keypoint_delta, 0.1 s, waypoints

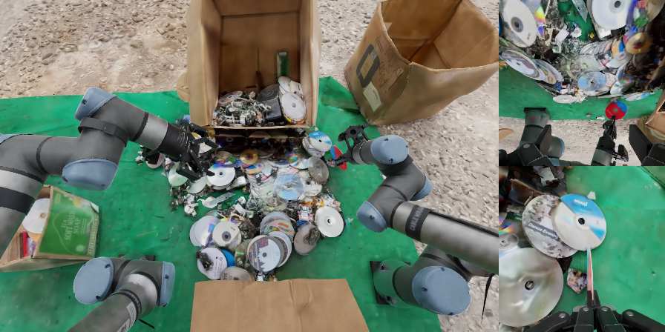R 365 787 380, 1 93 38, 90 -17 39, 3. L -108 563 262, 67 74 -5, 6 1 100, 87. Camera 895, -1 92 40, 100 2 0

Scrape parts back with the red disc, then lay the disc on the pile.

R509463493504500504496501500 L499500501502499504500500495
